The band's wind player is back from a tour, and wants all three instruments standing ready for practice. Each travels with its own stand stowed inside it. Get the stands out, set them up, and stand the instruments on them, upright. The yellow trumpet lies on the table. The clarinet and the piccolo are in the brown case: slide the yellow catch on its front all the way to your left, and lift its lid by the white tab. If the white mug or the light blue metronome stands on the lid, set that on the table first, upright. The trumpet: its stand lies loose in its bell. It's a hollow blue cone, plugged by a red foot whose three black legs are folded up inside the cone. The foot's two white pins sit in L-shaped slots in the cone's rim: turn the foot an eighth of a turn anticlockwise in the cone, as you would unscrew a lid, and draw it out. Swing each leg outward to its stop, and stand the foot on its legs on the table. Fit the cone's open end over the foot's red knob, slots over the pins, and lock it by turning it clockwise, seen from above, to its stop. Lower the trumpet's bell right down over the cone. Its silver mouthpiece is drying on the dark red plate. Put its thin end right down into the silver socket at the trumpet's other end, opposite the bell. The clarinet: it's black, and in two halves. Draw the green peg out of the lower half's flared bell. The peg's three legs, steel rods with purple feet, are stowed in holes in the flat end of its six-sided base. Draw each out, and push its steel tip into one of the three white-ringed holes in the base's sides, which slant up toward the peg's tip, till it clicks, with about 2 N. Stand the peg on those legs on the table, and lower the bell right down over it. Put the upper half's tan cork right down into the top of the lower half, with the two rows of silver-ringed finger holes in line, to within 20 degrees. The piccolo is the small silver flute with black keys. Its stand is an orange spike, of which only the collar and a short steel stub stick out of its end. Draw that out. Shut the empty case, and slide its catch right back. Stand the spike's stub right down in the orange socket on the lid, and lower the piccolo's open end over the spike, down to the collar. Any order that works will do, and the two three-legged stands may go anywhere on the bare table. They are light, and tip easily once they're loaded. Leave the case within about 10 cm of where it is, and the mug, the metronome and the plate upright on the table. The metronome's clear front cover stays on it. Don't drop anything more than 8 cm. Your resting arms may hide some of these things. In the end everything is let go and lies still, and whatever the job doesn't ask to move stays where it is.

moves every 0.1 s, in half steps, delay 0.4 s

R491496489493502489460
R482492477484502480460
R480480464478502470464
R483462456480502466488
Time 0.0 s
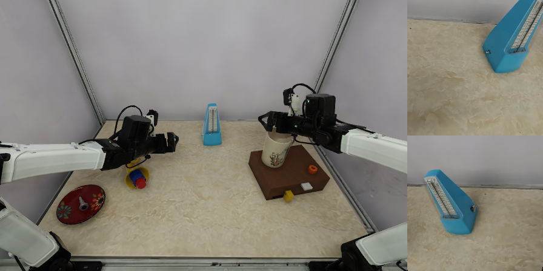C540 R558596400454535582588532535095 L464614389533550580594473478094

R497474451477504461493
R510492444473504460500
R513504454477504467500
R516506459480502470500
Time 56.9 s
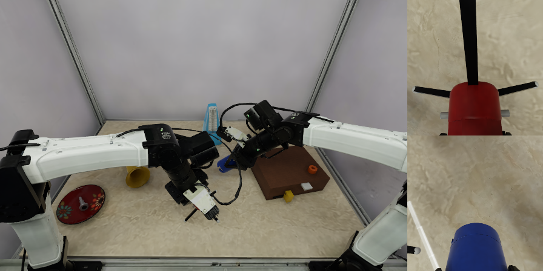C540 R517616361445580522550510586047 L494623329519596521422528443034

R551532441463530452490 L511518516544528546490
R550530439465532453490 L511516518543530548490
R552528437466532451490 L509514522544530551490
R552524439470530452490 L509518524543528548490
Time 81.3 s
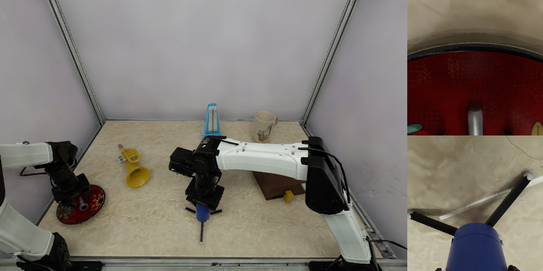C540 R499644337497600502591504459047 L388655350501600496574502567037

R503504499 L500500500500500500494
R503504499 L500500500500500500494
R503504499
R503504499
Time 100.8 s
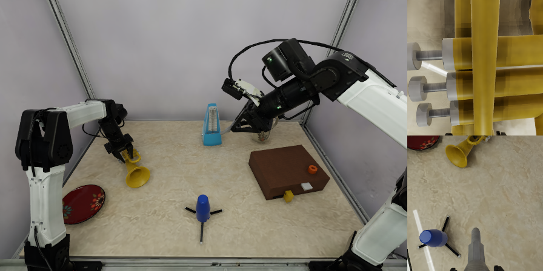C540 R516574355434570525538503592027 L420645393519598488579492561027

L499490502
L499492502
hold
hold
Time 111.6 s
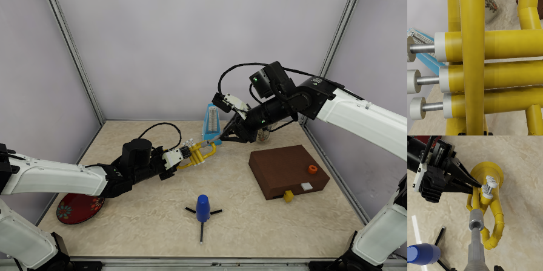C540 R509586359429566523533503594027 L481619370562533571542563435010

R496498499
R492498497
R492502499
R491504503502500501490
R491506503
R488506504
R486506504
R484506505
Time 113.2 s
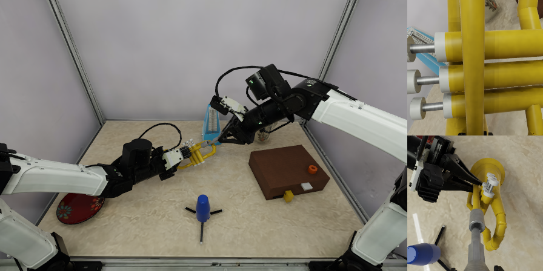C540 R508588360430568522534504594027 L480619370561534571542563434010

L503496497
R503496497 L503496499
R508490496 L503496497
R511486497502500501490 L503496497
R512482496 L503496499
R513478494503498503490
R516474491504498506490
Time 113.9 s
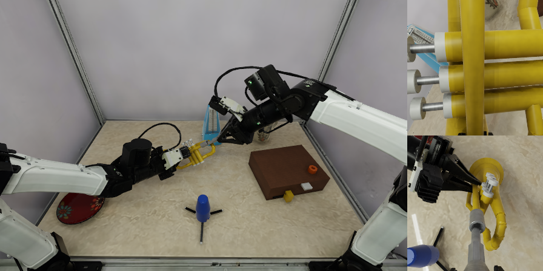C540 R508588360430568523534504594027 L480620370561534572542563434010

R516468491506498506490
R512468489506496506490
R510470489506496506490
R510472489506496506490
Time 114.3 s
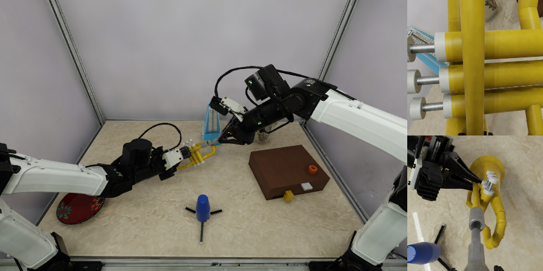C540 R509589360431569522534505594027 L481619370561534571541563434010

R509472491507496504490
R509472491507496504490
R509472491507496504490
R507474492506498506490
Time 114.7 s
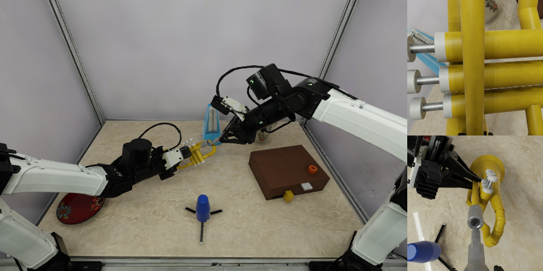C540 R509588360431569522534505594027 L481619370562533571542563435010

R504478495505498504490
R501490498
R497502503
R497508503
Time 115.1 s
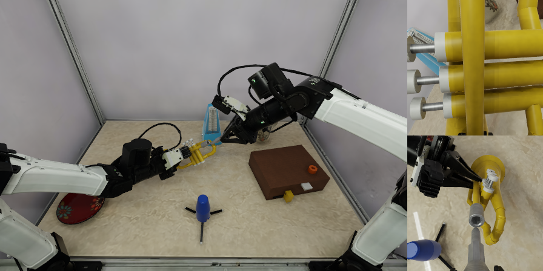C540 R510586359430568522534504594027 L481619370562533571542563435010

R497510503
R497508503
R497508503
R497508503
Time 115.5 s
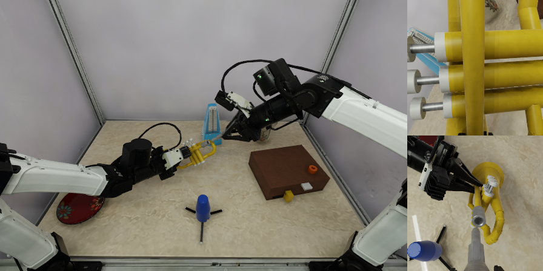C540 R511583358429566523533502594027 L481619370562533571542563435010

R497508503
R497508503
R497506501
hold
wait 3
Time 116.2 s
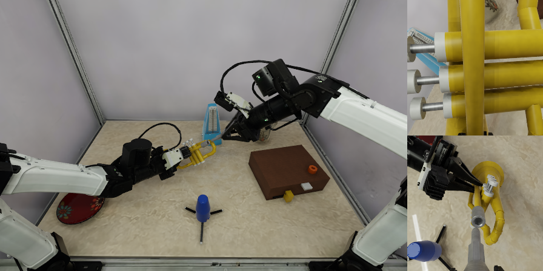C540 R510584358429567523533503594027 L481619370562533571542563435010

R499504504
R496506505
R492510506
R486512504500498500490
R488512504
R492508506
R494502506
R494500504
R494500504
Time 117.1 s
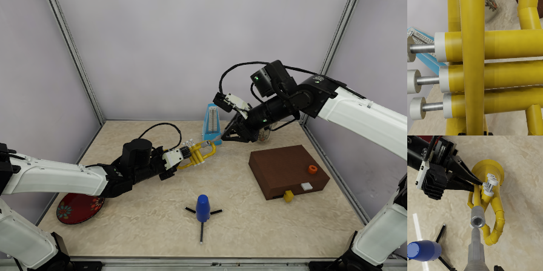C540 R510586359430568522533503594027 L481619370561534571542563434010

R494500504
R494502504
R495502503
R497504501
R498508499
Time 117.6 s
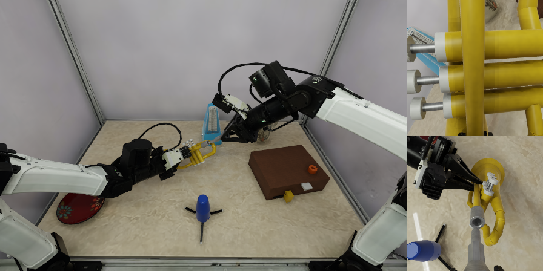C540 R510586359430567522533503594027 L481619370561534571542563434010

R501508498
R501510498
R501508498
R501506498
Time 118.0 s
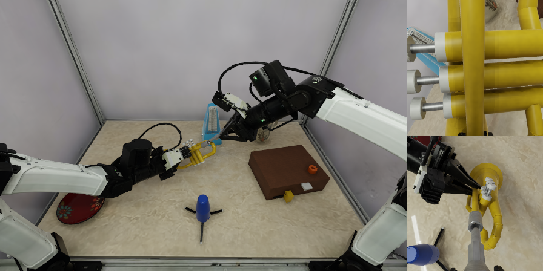C540 R509585360429566523533502594027 L481619370561534571542563434010

R501504498
hold
hold
hold
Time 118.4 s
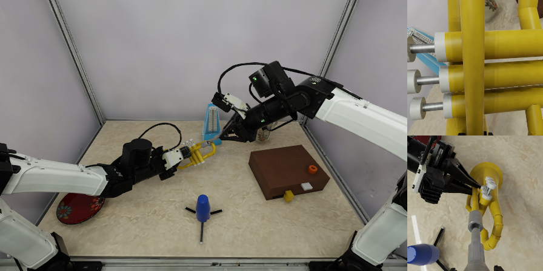C540 R509585360429566523533503594027 L481619370561534571542563434010

hold
R501502496
R503504497
R503502497
R501498498
R501492498
R501492498
R501490498
R501492498
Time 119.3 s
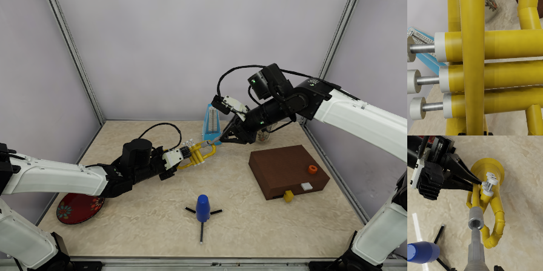C540 R509587359430568522533503594027 L481619370561534571542563434010

R501492498
R501492498
R500492500
R500492500
R501492498
R500492500
R500492500
R500492500
R501492498
R500492500
R500492500
R500494500
R500494500
R500494500
R500496500
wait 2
R497500501
R495502503
R492504504
R492506504
R491508503
R489512503
R488516504
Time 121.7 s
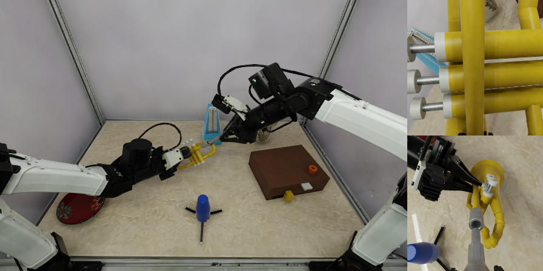C540 R509586359429567523533503595027 L481619370561534571542563434010

R486518504
R485524506
R483530507
R482534509495502496490
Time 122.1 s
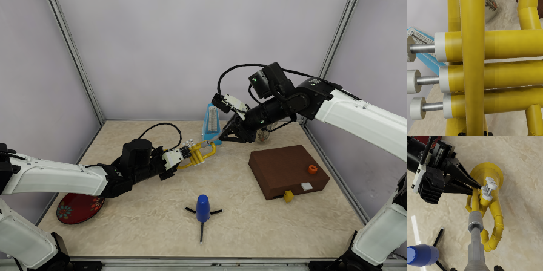C540 R508586360428566523532502595027 L481619370561534571542563434010

R482540511494502494490
R480546510494504494490
R482550511492504493490
R479552512492504493490
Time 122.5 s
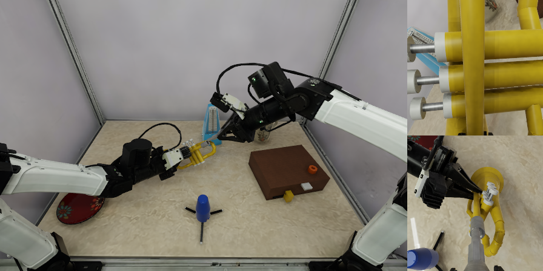C540 R507585360427564523531501595027 L481619370561534571542563434010

R482556515492504491490
R483562513491506491490
R485560512489506490490
R491556509489506490490
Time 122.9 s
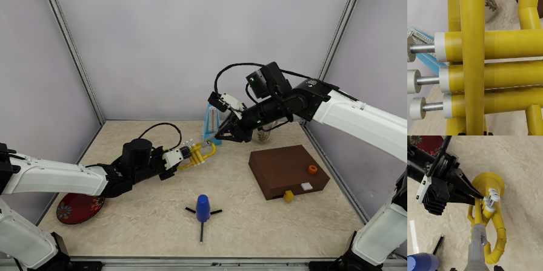C540 R505584360426563524530500595027 L481619370561534571542563434010

R494552511491506489490
R494550511491506489490
R497548509491506491490
R497548509491506491490
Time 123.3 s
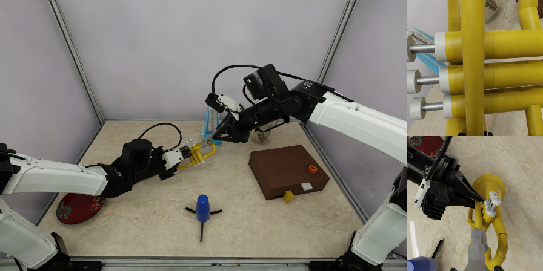C540 R504586360426563523530500595027 L481619370561534571542563434010

R497544509492506491490
R500532506494504492490
R503522503496504492490
R508516501496502494490 L501494503
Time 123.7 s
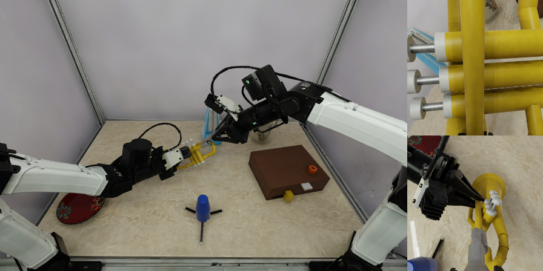C540 R503588361426564523531502595027 L481619370561534571542563434010

R509512499497502495490 L501492503
R509512499 L501492503
R509512499 L502492501
R509510499 L502492501
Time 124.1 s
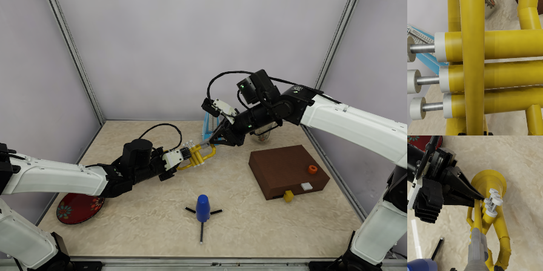C540 R502590361427565522531503595027 L480620370561535571541563434010

R500500500500500500490 L502490501
L501490503
L501492503
L501492503
R504496499 L502492501
R509492499 L502492501
R513490498 L502492501
R518486497 L501492503
R521482494 L501492503
R522480492 L501492503
R524478491 L502494501
R528476491 L502494501
R533474490
R536472487499502497490
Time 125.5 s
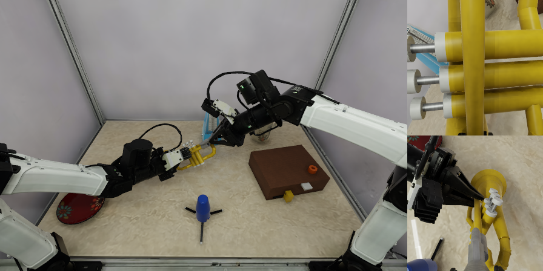C540 R502590361427565522531503595027 L480620370561535571540563434010

R540472488
R537474491 L497502501
R500500500500500500490 L495504503
R500500500 L494506504
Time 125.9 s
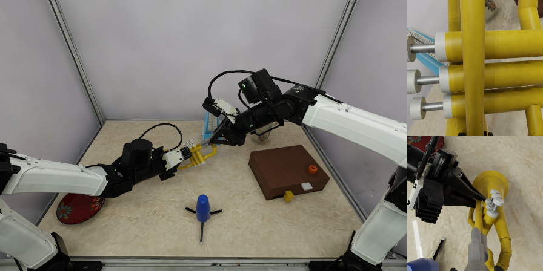C540 R502589361426564521531503595027 L481619370562533571541563434010

L492508504
L495506503
L495506503
L495506503
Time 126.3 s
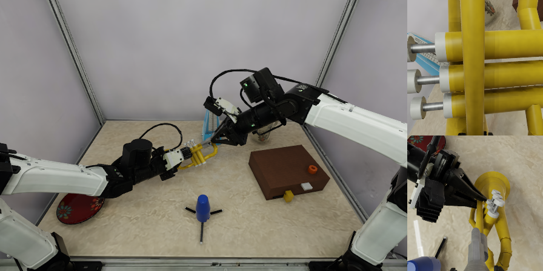C540 R503588360426564522531503595027 L481619370563533571541563434010

L495506503
L495506503
L495506503
L495506503
L495506503
L495506503
L496506501
L497506501
L498506499
L499504497
L501504496
L504504495
L506502494
L507502492
R494492504 L509502491501506503491
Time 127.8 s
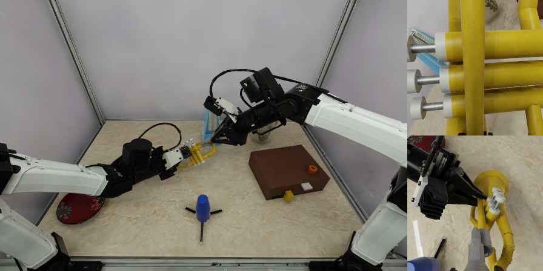C540 R503588360426564522531503595027 L481619370561533572542563435010

R490484505506498508490 L508504490501506503491
R488482504506498508490 L507504492501506503491
R488484504506498508490 L506504494501506503491
R488482504506498508490 L504506493
